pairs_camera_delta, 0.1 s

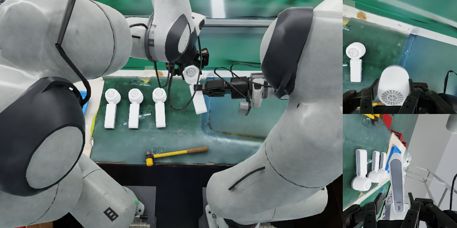R 91 -85 841, -98 3 20, -20 -16 -97, 53. L 71 -141 842, 25 40 88, 95 -28 -15, 59. Camera 907, -2 -47 -88

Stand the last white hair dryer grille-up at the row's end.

R: position x=-2 y=+3 z=-2 rotation rx=-0.1 ry=-0.3 rz=+0.1 grip=+1 | L: position x=+0 y=-4 z=+4 rotation rx=-0.1 ry=-0.4 rz=-0.2 grip=-40
